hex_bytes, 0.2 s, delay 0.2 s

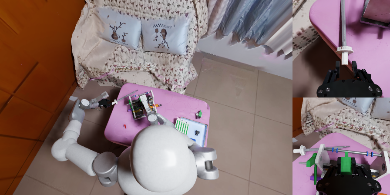R -59 1071 417, -36 46 81, 92 0 40, 22. L -339 1175 430, 53 76 37, 53 5 -84, 28. Camera 1262, -1 93 37, 100 2 0

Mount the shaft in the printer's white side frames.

7F57C08157C47F4819FFF7FB8058028008008009AB
